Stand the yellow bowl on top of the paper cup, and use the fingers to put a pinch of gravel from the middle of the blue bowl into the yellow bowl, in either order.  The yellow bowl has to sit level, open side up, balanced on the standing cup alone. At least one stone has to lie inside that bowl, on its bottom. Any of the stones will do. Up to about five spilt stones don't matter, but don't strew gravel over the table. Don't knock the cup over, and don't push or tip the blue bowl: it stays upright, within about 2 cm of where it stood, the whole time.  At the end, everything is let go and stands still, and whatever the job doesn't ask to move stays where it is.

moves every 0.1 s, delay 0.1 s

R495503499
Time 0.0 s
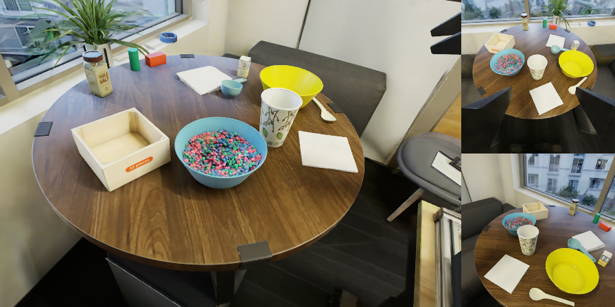C542 R577530354433563539550499587087

R490507498
R479514495499499498491
R470518493499499498491
R460524490498499498489
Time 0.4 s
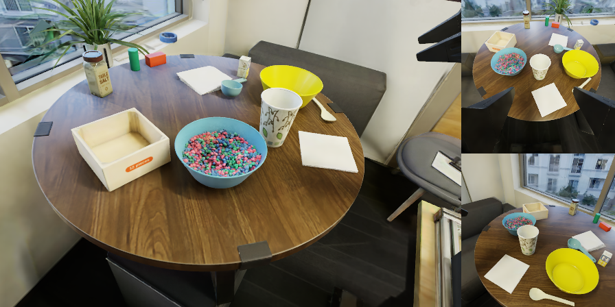C542 R571533352434565538549499587077

R455527490499500498495
R452530490498499497486
R452529490498499497495
R453529491498499497485
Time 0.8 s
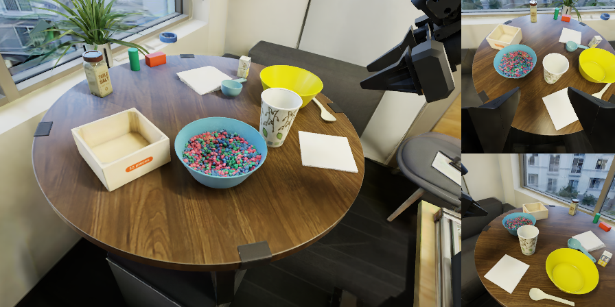C542 R553545348436568536548498588059

R452529491499499497495
R452530493499499498482
R452530494498499498494
R452532495498499497488
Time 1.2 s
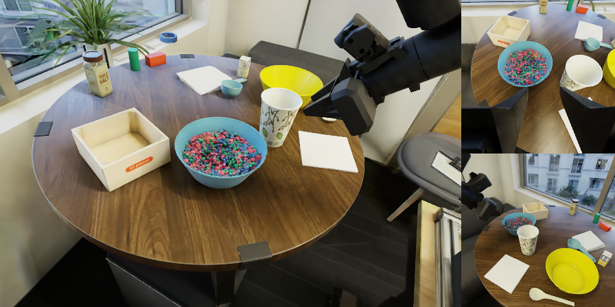C542 R536556345438571534546498589043

R452531496498499497500
R455532499498499497495
R457531501498498497500
R463528504498498497500
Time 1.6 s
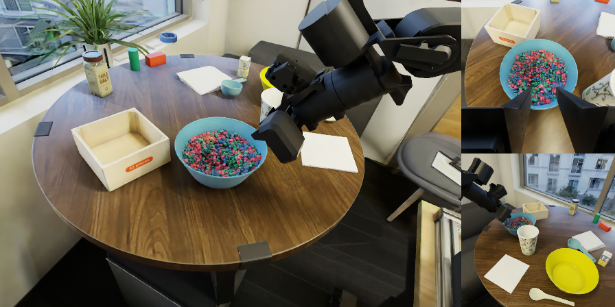C542 R515572344442575531545498589032

R468526506498499497500
R476521508499499497500
R482518509499499498500
R488511507
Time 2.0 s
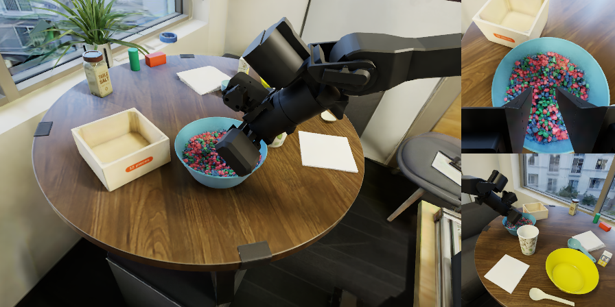C542 R504582346445578528543499590031

R492507505499499499500
R496503502
hold
hold
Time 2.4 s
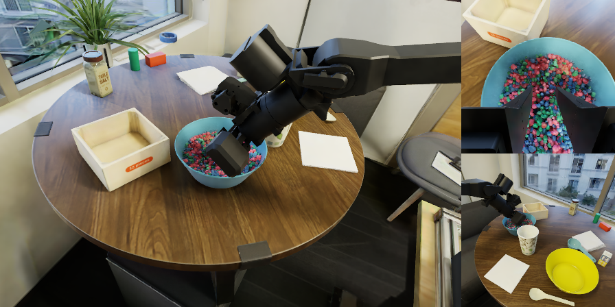C542 R501585348445580526542499591031

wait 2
R500501501
R500503501
R501506500499501499500
R501505501
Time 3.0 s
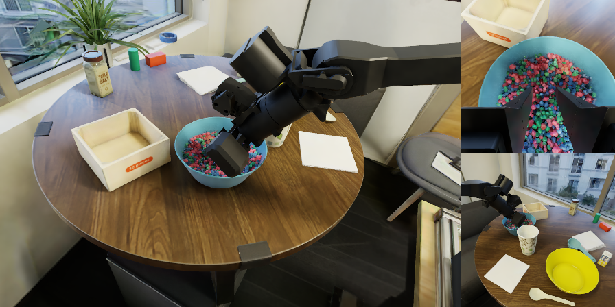C542 R501586348445580526543499590031

R500504501500500499500
R500503500
R500502500
R500505500499500499500
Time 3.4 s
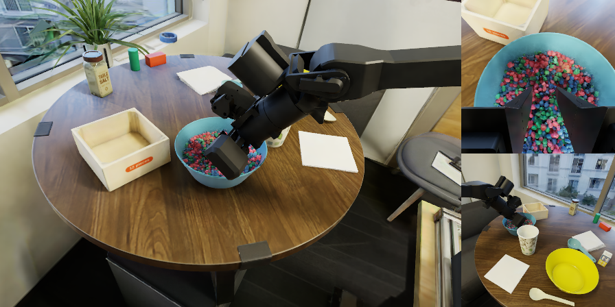C542 R502587348446580526543499590031

R500506500
R500504501
R501504501500500499500
R500505500
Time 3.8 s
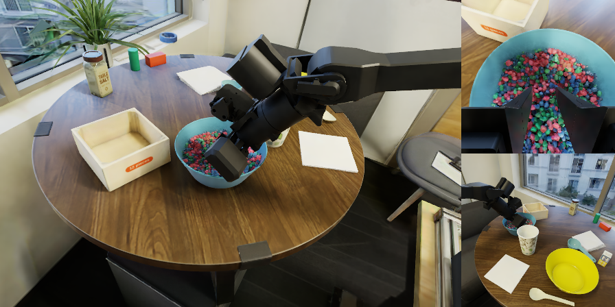C542 R502589348447581526543499590031

R500505500
R501506500
R501506500
R500500500
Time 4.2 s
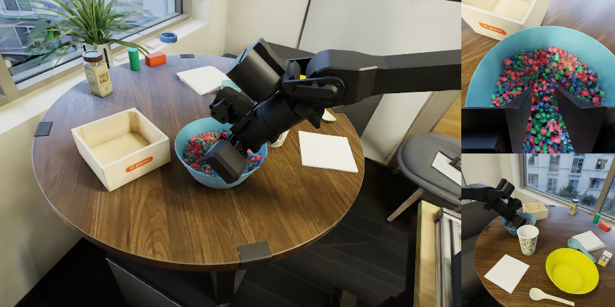C542 R501590348447581526543499590031

R500500500
hold
hold
R500502500500500501488
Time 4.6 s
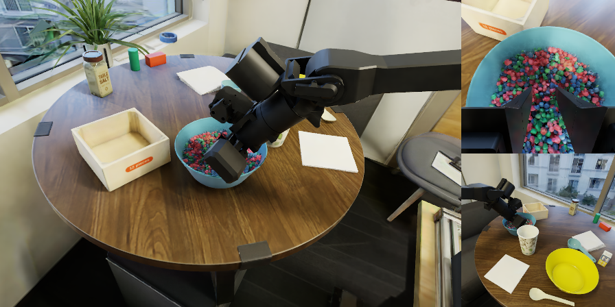C542 R501590349447581526543499590031

R500504500500500500488
R501504500500500500487
R501502500500500500494
R501503500500500500486
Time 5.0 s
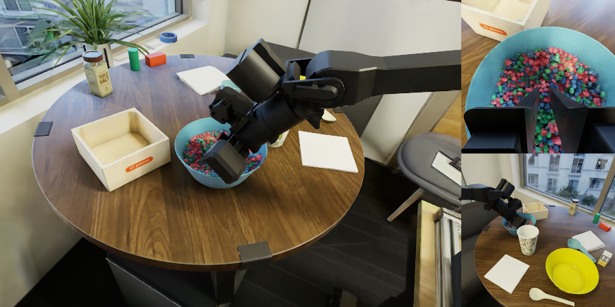C542 R501590349446580526543500590011

R501502500500500499492
R501502500500500499494
R500502500500500500494
R500502500500500500494
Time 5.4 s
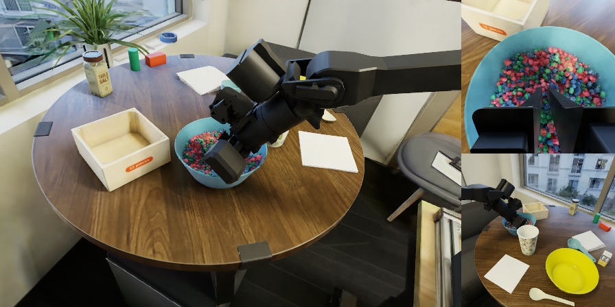C542 R501590349446580526543500590006

hold
hold
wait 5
R501495498
R502489497500501501495
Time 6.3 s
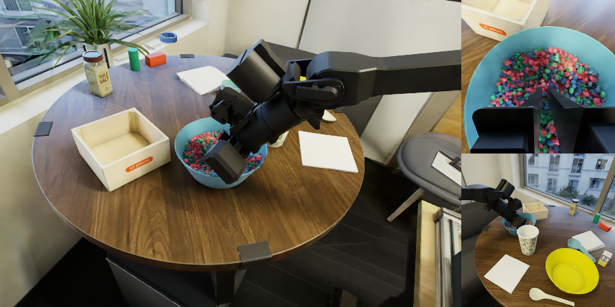C542 R501590349446580526543500590006

R505476497500503502495
R507463497501504504494
R515454508501505504495
R522452518501506504495
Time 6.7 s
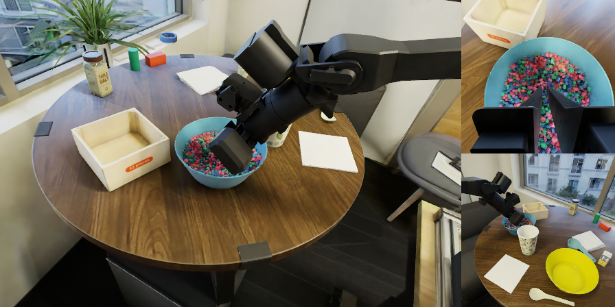C542 R504581348446579528546500589006

R529460531500507503494
R531468538500507502495
R532480543500506500495
R532484546500505499495
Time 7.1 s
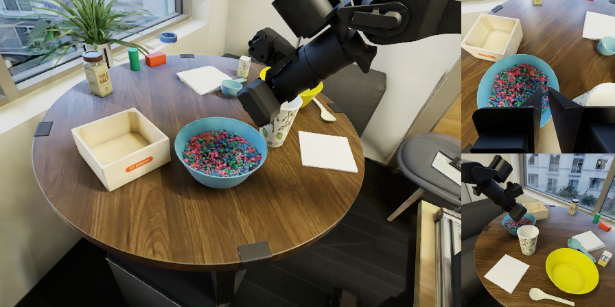C542 R515567361446577534554501584006

R533490548500505499495
R532493548499505499495
R531498549499505499495
R530499549500504499495
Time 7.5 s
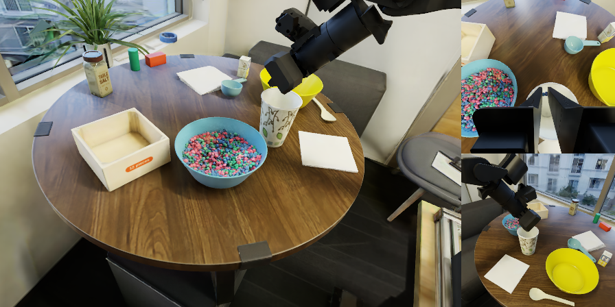C542 R527565380451579536560501580006

R529503549500504498495
R528506548500505498495
R526513548499505498495
R524518547499505498495
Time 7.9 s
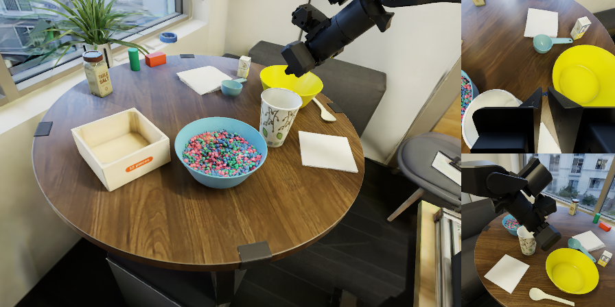C542 R539567399455581538566500576006

R519525544499505499495
R516529540500505499495
R510531532500504499495
R506529525500503499495
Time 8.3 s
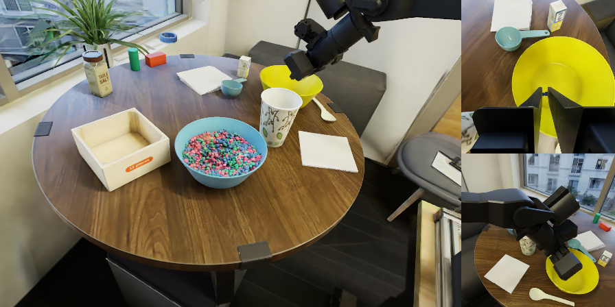C542 R547579416460583540571500571006

R503524517500503500495
R501521513
R500514508500502500495
R500508506
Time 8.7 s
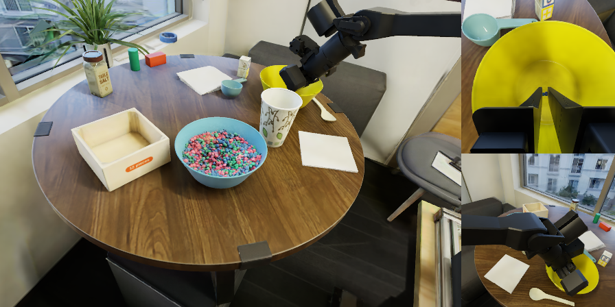C542 R549590423462583540573500568006

R500501503
R500497502
R500497501
R500496501
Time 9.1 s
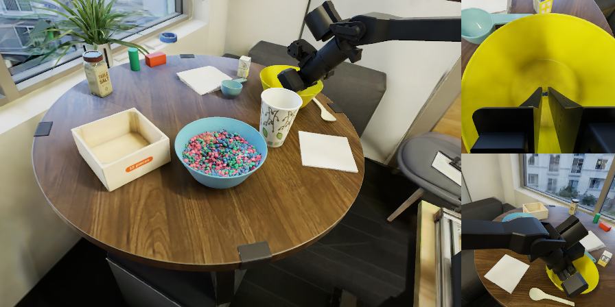C542 R548592423463584540573500568006

R500496501
R499497500
R500497501
hold
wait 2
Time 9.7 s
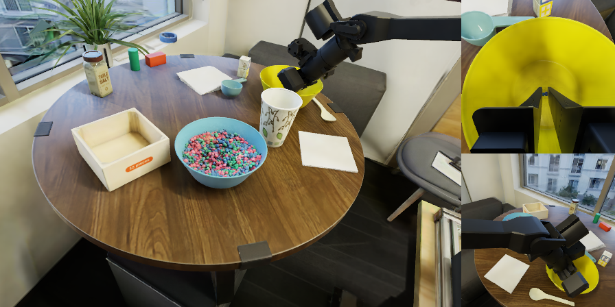C542 R548591423462583541573500568006

hold
R500499500500500500517
R500499499500500500517
R503495500499502502517
R505493500498505503500
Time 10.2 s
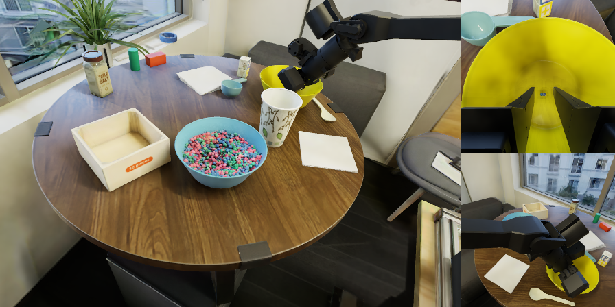C542 R549591423462583541574500568025

R510484500496510506505
R516479500495514507505
R520476499493519510511
R525476499491522512508
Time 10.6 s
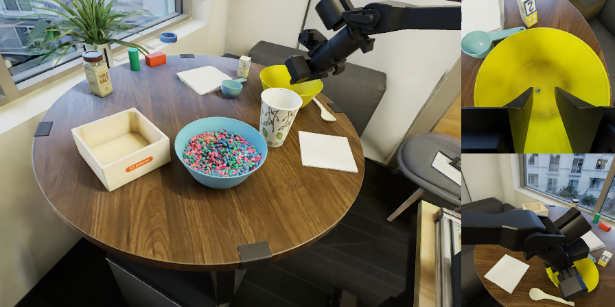C542 R553584424462582542583510555030

R526482498491522513508
R526487498492522512500
R524496498492520510500
R522501498493517509500
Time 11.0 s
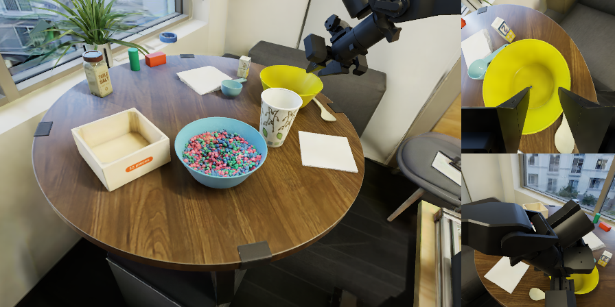C542 R563577423463581545592529525039

R518505499495513508500
R515507499496511506500
R510507499497507504500
R507506499498505503500
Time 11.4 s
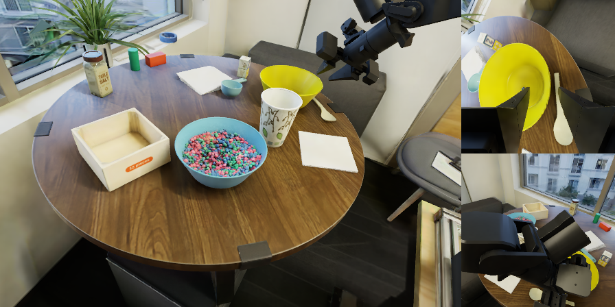C542 R570579423463581546592538506039

R503502500499503502500
hold
hold
hold
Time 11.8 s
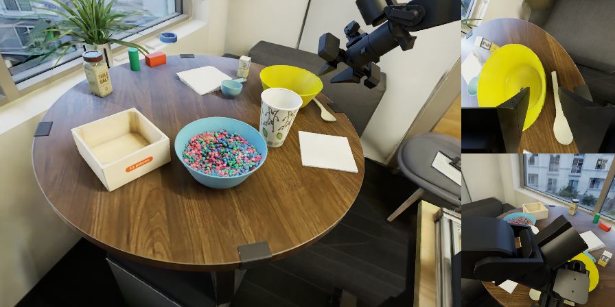C542 R571579423463580547591541502039

hold
R498506501
R495511502500499499500
R492517505500499499489
R491520508500499500488
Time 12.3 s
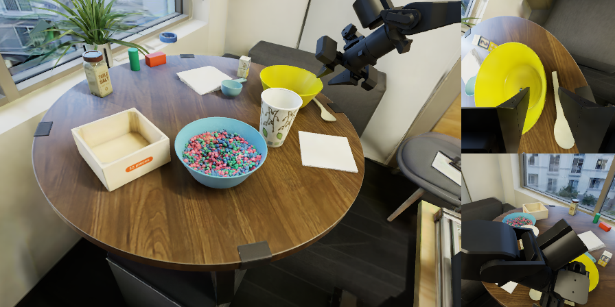C542 R571581423463580547591541502039

R493514508500500500491
R496510506
R497503503500500500473
R499502500500500500479
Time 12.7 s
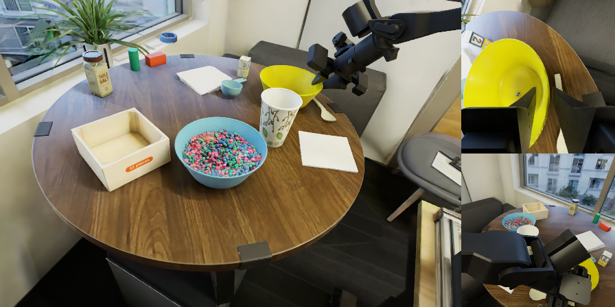C542 R568587426463581546592540503021

R500501500500500500491
hold
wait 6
R499495499
R499490497
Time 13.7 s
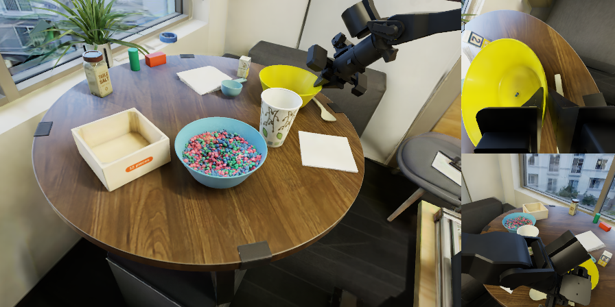C542 R568588426463581546592540503002

R499479494
R497468492
R496459488
R495455484
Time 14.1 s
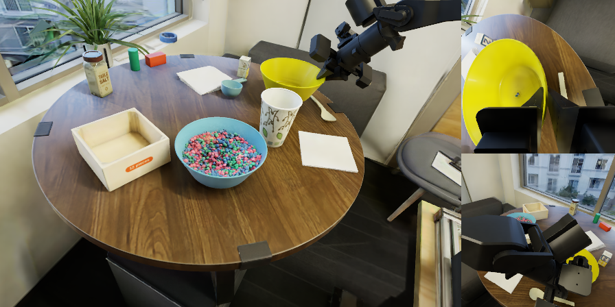C542 R567579423463581546592540503002

R493456478
R492457475
R490463469
R489468465
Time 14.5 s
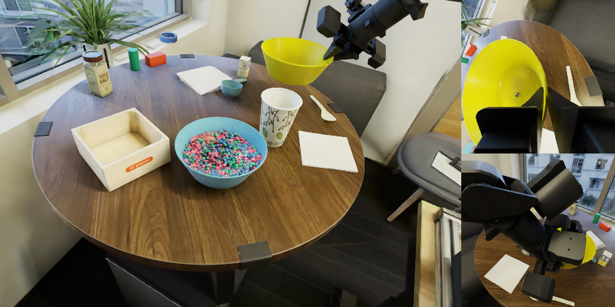C542 R564562415463581546592540503002

R487477460
R486483457
R486493455
R485498456
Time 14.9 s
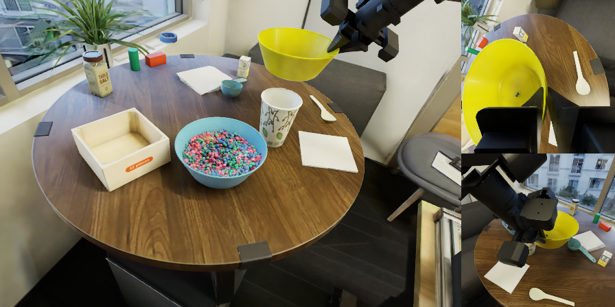C542 R558553399463581546592539504002

R487503461
R489505466
R492505474
R493504479
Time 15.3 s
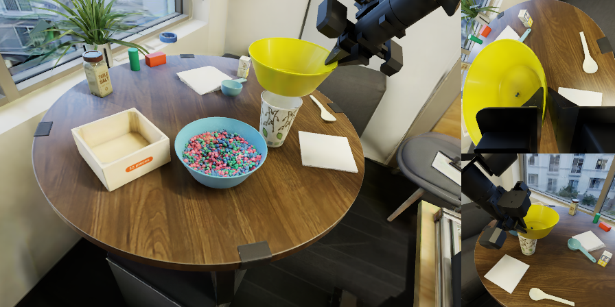C542 R553555383464581546592539504002

R495503486
R497502491
R499500496
hold
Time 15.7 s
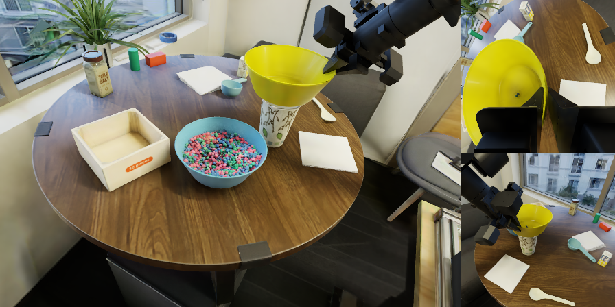C542 R551556378464581547592539504002

hold
hold
R501500500
R501501500
R501503499
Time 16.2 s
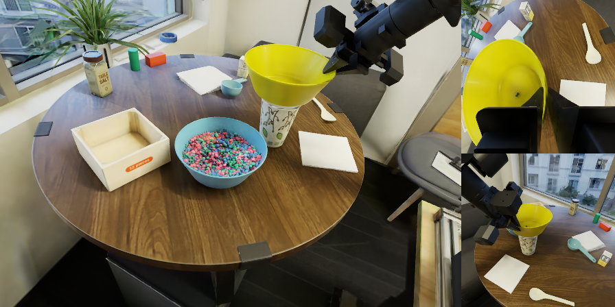C542 R552556378464581547592539504002

R502506499
R502505499
R501505499
R500503500
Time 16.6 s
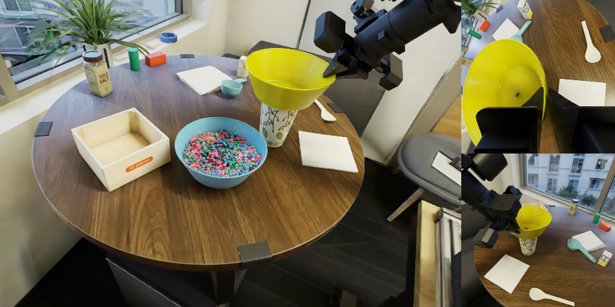C542 R552558378464581547592539504002

R500504499
R500503500
hold
hold
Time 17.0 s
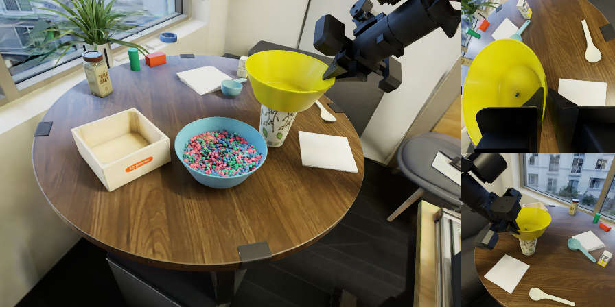C542 R552559378464581547592539504002

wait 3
R500500500500500500526
R500500499500500500526
R500500499500500500521
hold
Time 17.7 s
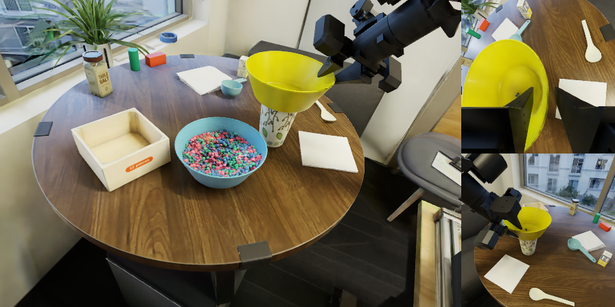C542 R552559378464581547592539504028

R502496497
R504491495
R508481489500500500508
R512471486500500500508
